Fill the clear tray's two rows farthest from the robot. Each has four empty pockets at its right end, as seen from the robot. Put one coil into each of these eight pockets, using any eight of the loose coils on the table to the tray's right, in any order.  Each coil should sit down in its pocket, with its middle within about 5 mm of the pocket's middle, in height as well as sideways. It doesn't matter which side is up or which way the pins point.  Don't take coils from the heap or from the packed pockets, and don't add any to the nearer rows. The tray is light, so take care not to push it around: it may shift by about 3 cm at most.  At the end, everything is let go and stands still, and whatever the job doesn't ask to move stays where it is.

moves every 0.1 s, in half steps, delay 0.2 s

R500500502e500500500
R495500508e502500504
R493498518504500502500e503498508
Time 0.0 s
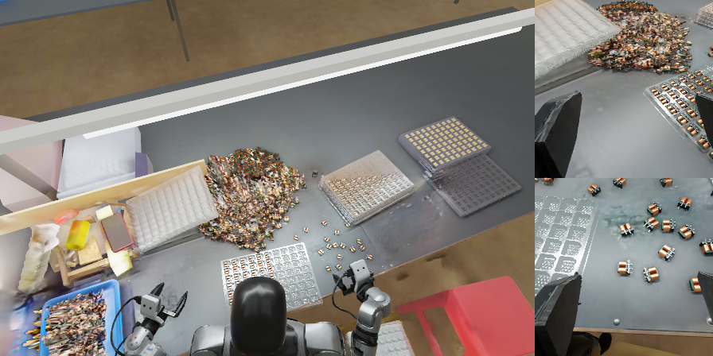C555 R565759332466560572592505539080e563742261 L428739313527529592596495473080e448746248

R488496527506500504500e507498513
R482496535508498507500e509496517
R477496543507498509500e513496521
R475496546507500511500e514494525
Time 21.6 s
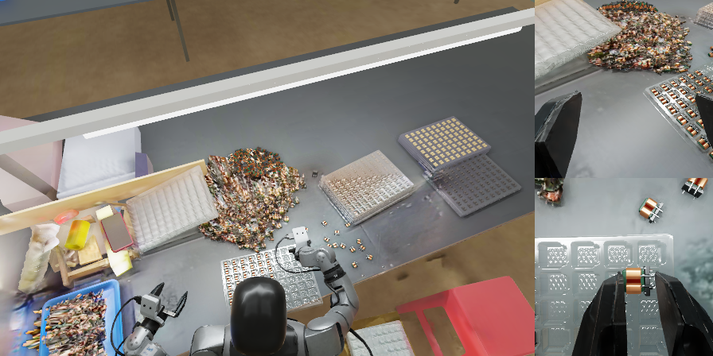C555 R527773356489586549598500521020e559733301 L428739313527529592596495473080e448746248

R444510500
R450510501
R450510503
R466506502
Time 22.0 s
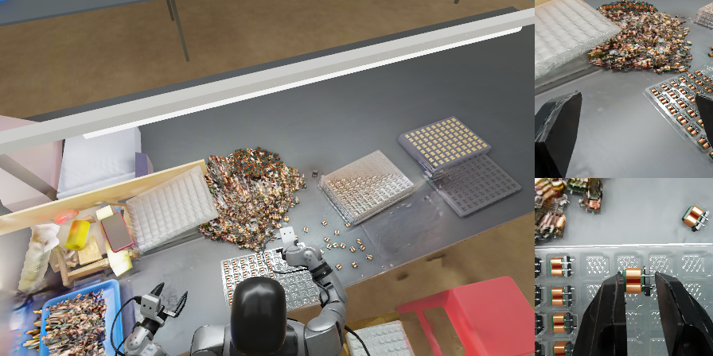C555 R516774357488587548598501522020e552735304 L428739313527529592596495473080e448746248

R470508500
R472508500
R470508500
R472508500502494498490
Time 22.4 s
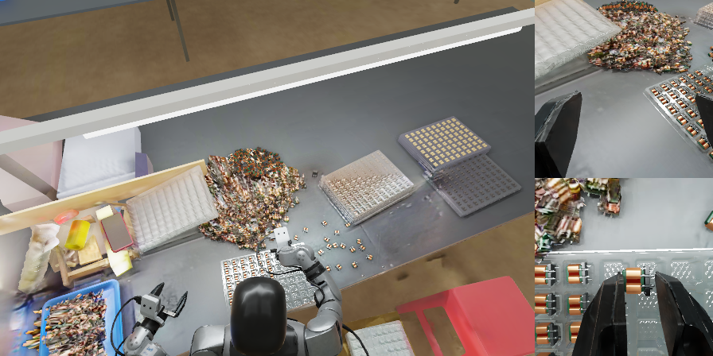C555 R512776357489587548598501521020e548736305 L428739313527529592596495473080e448746248

R476506498502494498490
R478508499502494500490
R478510499
R480508499
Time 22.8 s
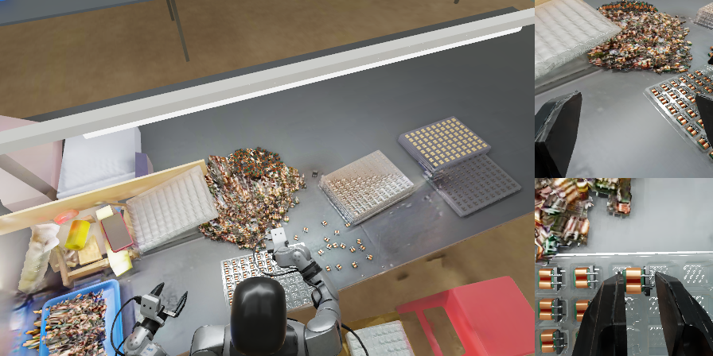C555 R510777358490587548598500521020e546736306 L428739313527529592596495473080e448746248

R484504497
R484502495
R484500495
R484500495
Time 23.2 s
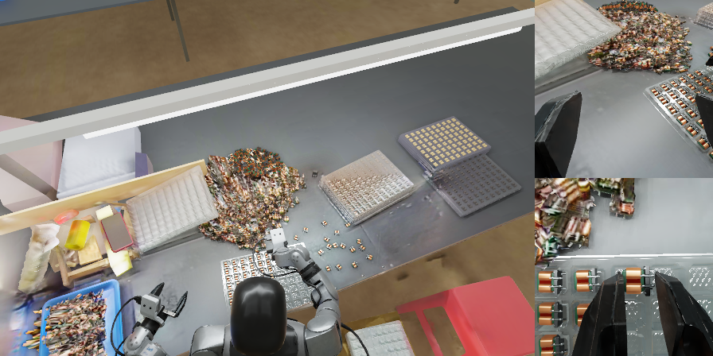C555 R509779358489587548598500521020e546736306 L428739313527529592596495473080e448746248

R484500495
R484500495
R484500495
R484500495
R484500495
R488500497
R492498499
R496498502
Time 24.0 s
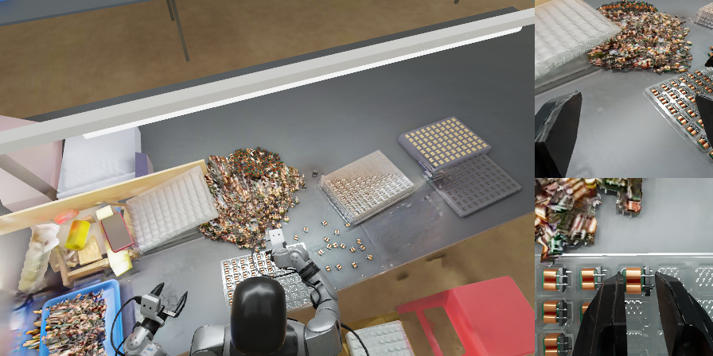C555 R508779357489587548597500522020e546736306 L428739313527529592596495473080e448746248

R498498502
hold
hold
hold
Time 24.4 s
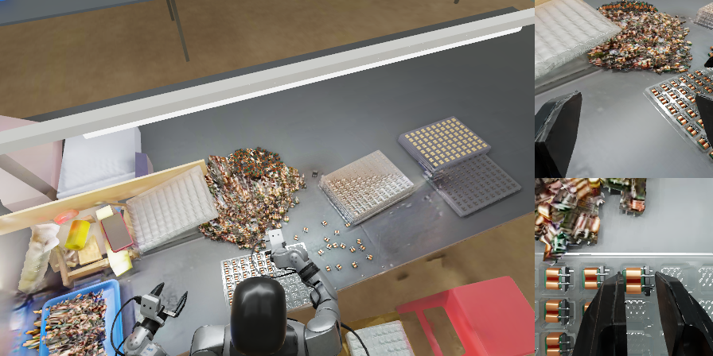C555 R508779357488587548597500523020e546736306 L428739313527529592596495473080e448746248

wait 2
R500500500
R502504500
R502508500
R504510500
R506514500
R504516498
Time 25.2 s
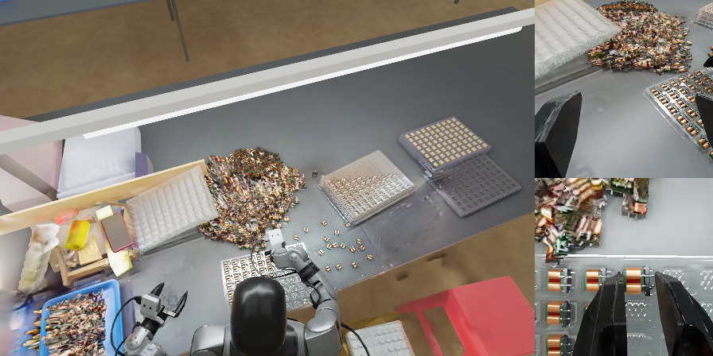C555 R507779358487586549597500524020e546736306 L428739313527529592596495473080e448746248

R504514498
R504512496
R502510496
R502510496
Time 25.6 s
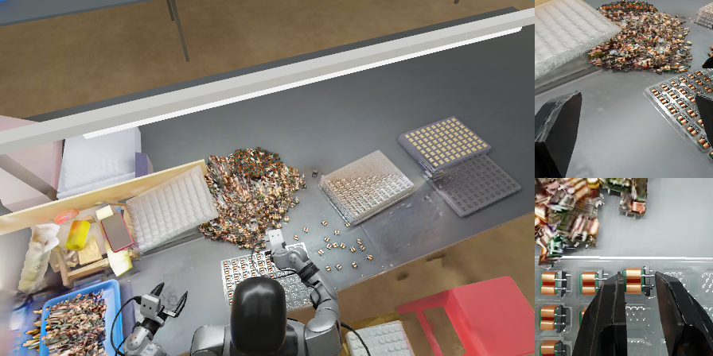C555 R507781358488586549597500524020e546737306 L428739313527529592596495473080e448746248

R502508496
R502506496
R502506496
R502504496
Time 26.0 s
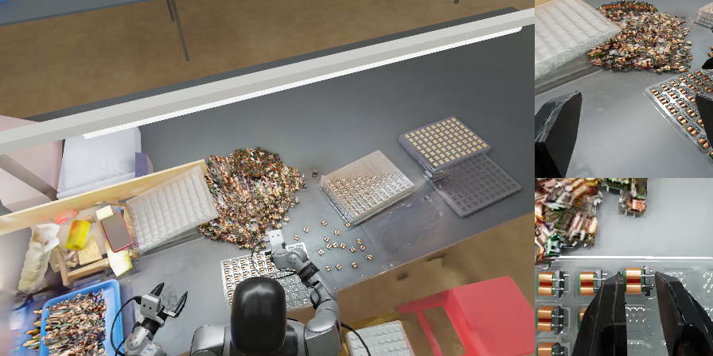C555 R508781358488586549597500524020e546737305 L428739313527529592596495473080e448746248

R502504496
R502504496
R502504496
R502504496
R502504498
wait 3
R502502498
R502504496
R500506498
R500506500
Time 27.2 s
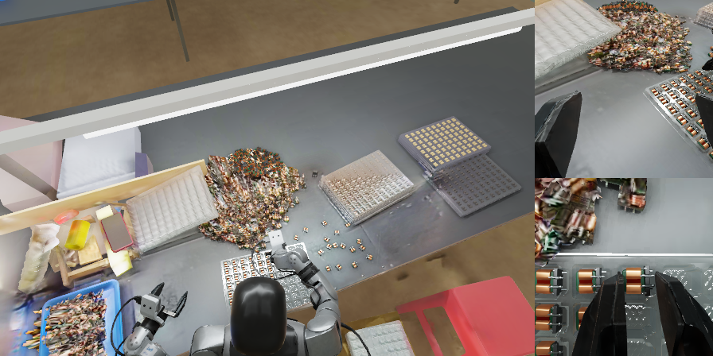C555 R508782357488587548597500524020e546737305 L428739313527529592596495473080e448746248

R500508498
R500500500
hold
hold
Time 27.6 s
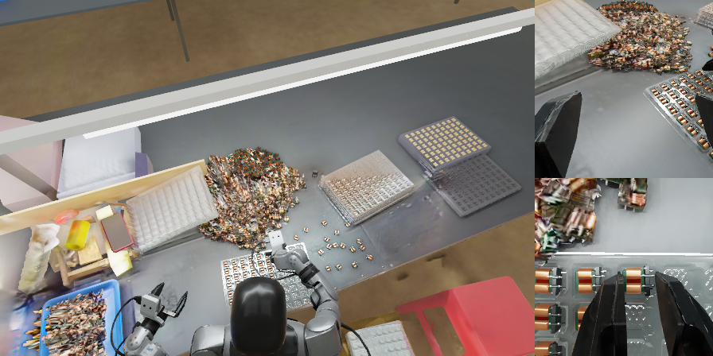C555 R508782357488586549597500524020e546737305 L428739313527529592596495473080e448746248

hold
hold
R500500496
hold
hold
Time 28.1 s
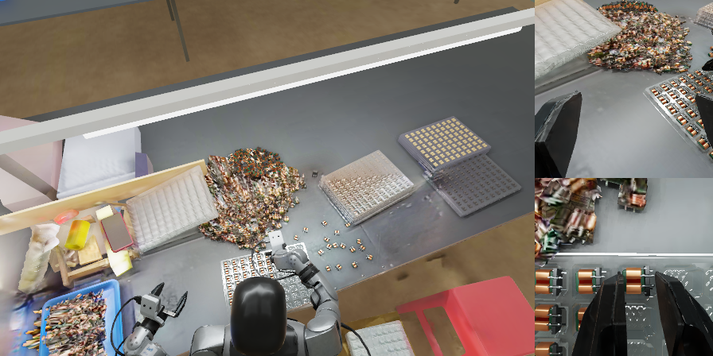C555 R508782357488586549597500524020e546737305 L428739313527529592596495473080e448746248

R500500498500500500514
R500500498500500502510
R500500500500500500507
hold
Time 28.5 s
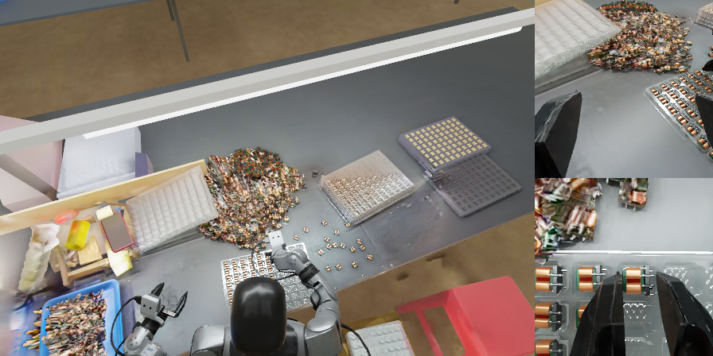C555 R508782357488587548597500524026e546737305 L428739313527529592596495473080e448746248

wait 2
R502498500
R502492500
R502482500
R498472502
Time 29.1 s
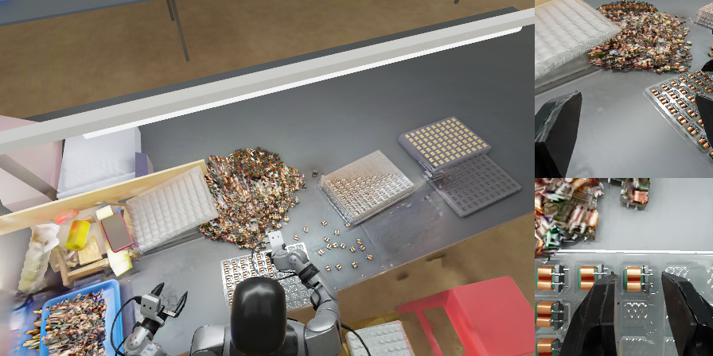C555 R508782357488587548597500524029e546737305 L428739313527529592596495473080e448746248

R505462512502510504500
R517456521502520502500
R534462534502530502500
R545468543502536504500
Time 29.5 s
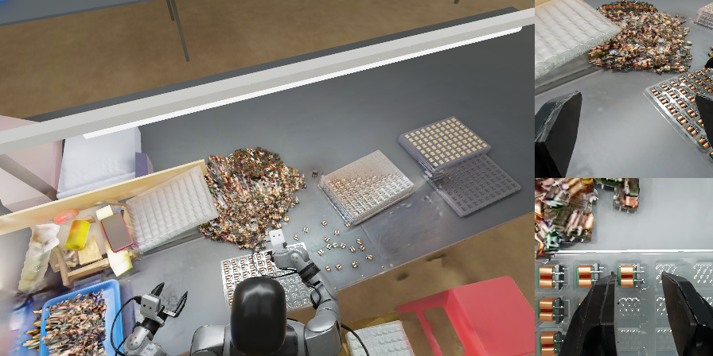C555 R510778357491587548598499520029e546736306 L428739313527529592596495473080e448746248

R559482552500542504500
R561488552500544502500
R542494537500532500500
R538500533502530500500
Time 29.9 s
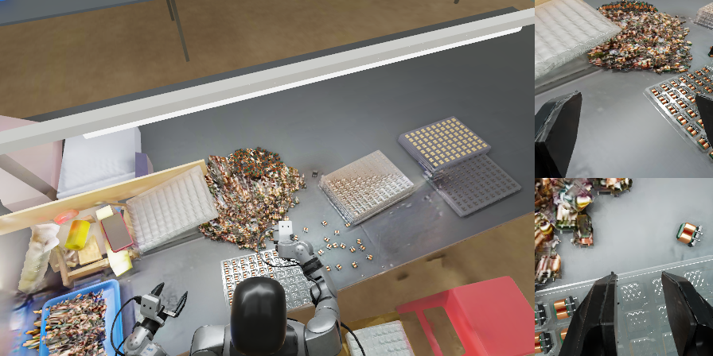C555 R517774365500587549600500499029e545734308 L428739313527529592596495473080e448746248

R532504530502528500500
R530504532502528500500
R519500521502518500500
R515504517502516500500
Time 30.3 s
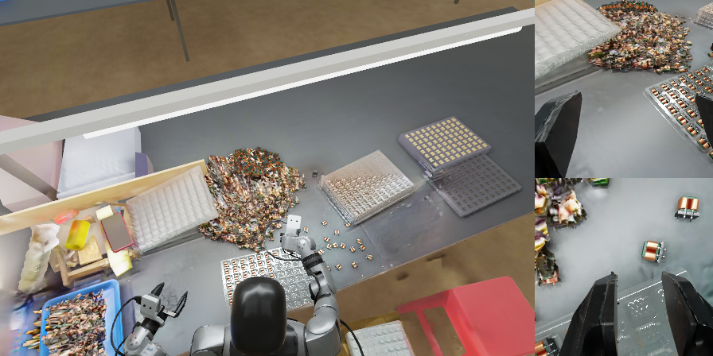C555 R525775370510588547598499481029e544732310 L428739313527529592596495473080e448746248

R511504517504516500500
R511506517504518500500
R511504517504516500500
R509500515504512500500
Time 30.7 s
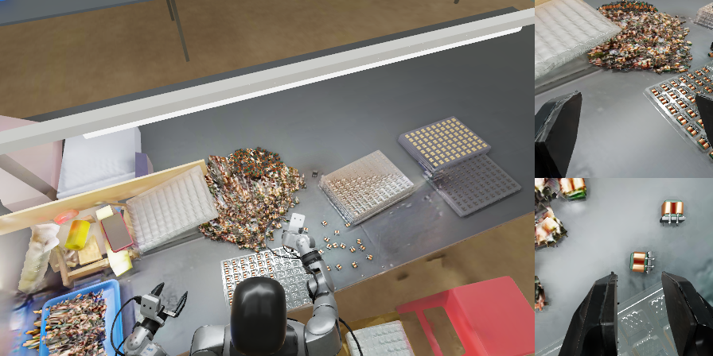C555 R528777372514588545596499472029e543731311 L428739313527529592596495473080e448746248

R505502512504510498500
R501504512504508498500
R499502510504506498500
R501498510
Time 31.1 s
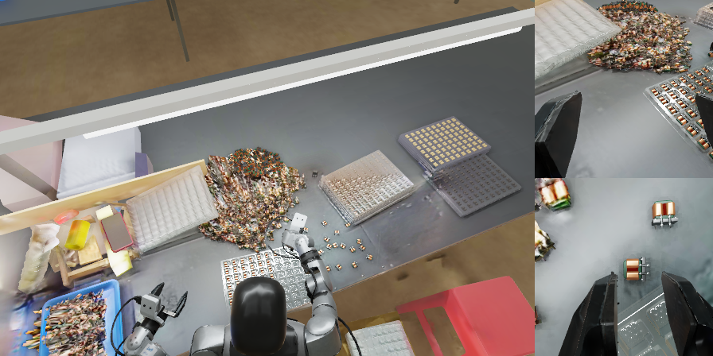C555 R529779373518588544593499463029e541730312 L428739313527529592596495473080e448746248

R499496508
R497494508
R497492508
R497492508
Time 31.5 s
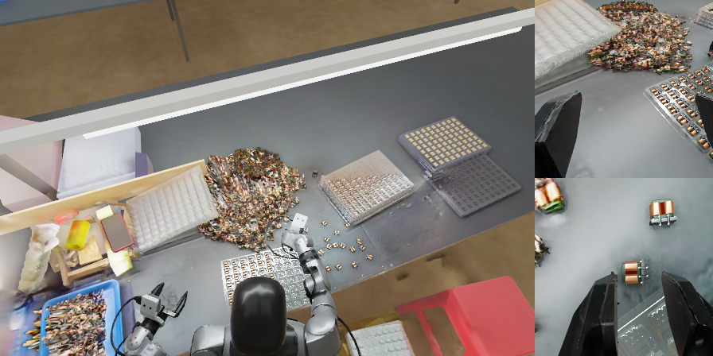C555 R530780373520588543592499460029e541730312 L428739313527529592596495473080e448746248

R497492508
R497492508
R497492508
R497492508
R497492508
R497492508
R498492506
R498494504
R498496504
R498498502
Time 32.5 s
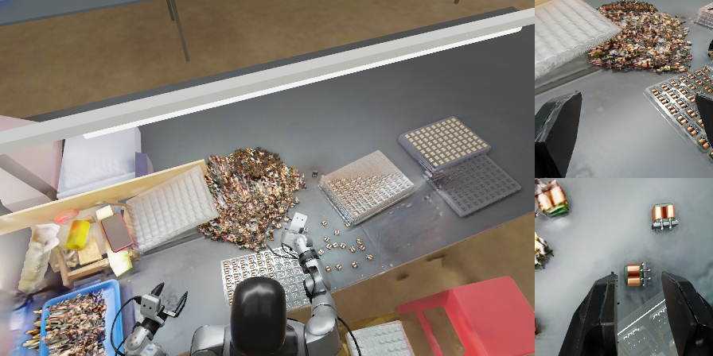C555 R530780374520587544592499461029e540730312 L428739313527529592596495473080e448746248

hold
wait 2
R500502500500496500506
R502506502500494500506
R504512500500492500500
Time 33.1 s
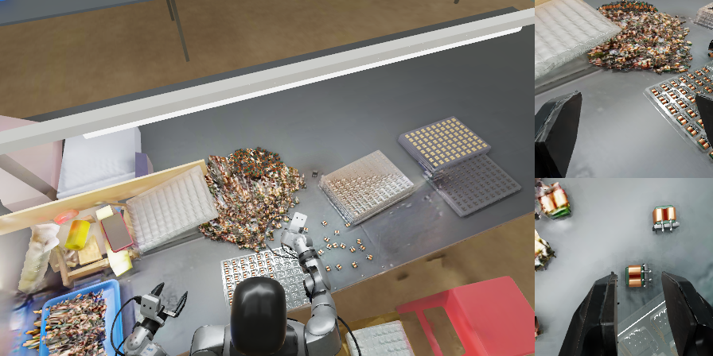C555 R530780374520587545592499461030e540730312 L428739313527529592596495473080e448746248

R508516501
R506512500
R506516498
R502516500
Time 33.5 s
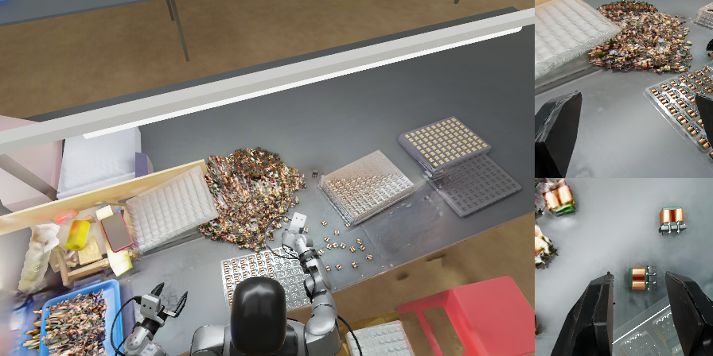C555 R529781375518587546594500465035e541730312 L428739313527529592596495473080e448746248

R502512498
R502510500
R500508500
R502510500
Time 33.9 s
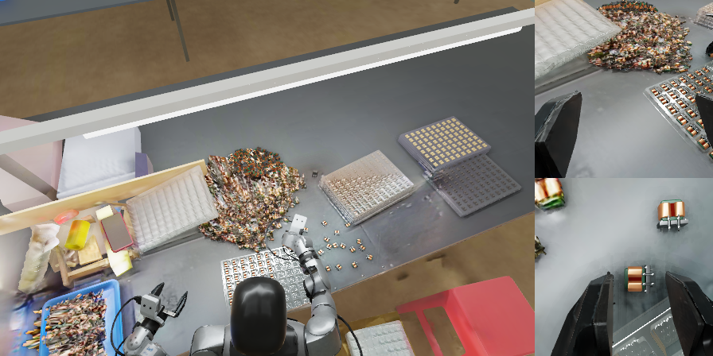C555 R530783374518587545593499464035e540730312 L428739313527529592596495473080e448746248

R502506500
R502504500
hold
hold
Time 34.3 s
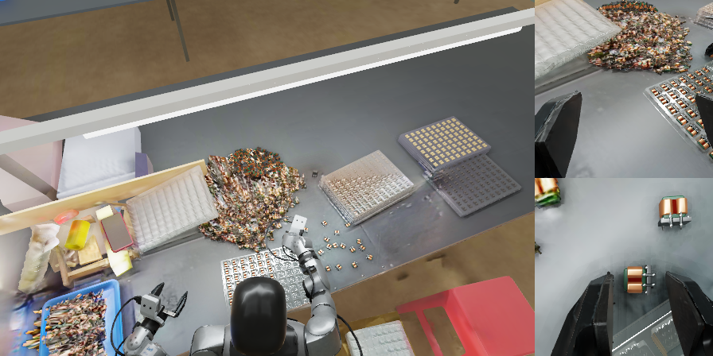C555 R530785374518587545593499464035e540730312 L428739313527529592596495473080e448746248

hold
hold
R500500500500498500466
R500500500500498500466
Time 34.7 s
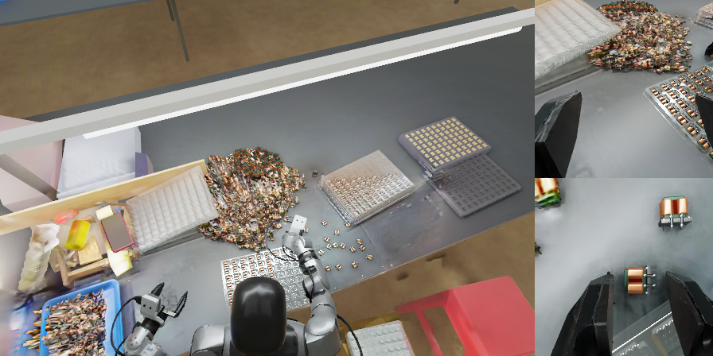C555 R530785374518587545593499464035e540730312 L428739313527529592596495473080e448746248

R500500500500498500480
R502500500500500500481
R502500500500500500481
R502500500500500500481
R502496500
R502492500
R500482500
R502474498
